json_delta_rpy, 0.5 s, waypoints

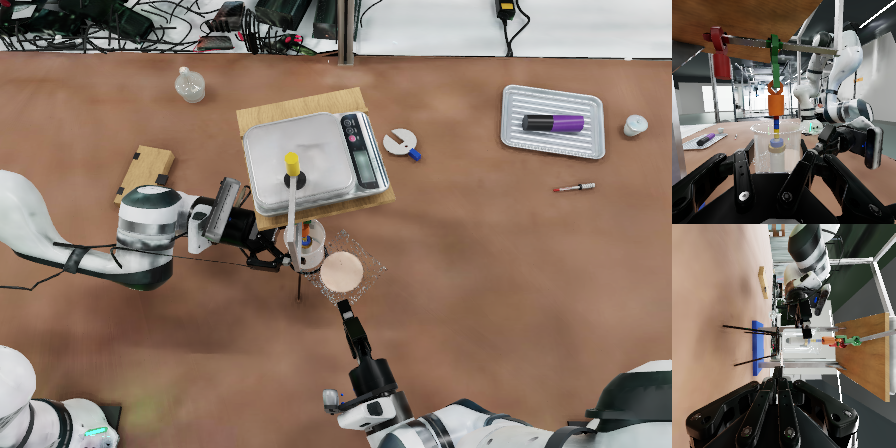R 238 -1 134, 93 38 -1, 1 1 100, 2. L 341 70 200, -23 -97 6, -97 23 -2, 68. Camera 3 0 1023, 42 2 -91, 3 -100 -1

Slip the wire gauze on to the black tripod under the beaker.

{"right": {"position": {"x": 9.1, "y": 11.9, "z": -2.8}, "rotation": {"roll": -1.5, "pitch": -0.1, "yaw": 0.9}, "grip": 0.00}, "left": {"position": {"x": -0.2, "y": 0.0, "z": 0.0}, "rotation": {"roll": 0.0, "pitch": 0.2, "yaw": 0.0}, "grip": 0.31}}
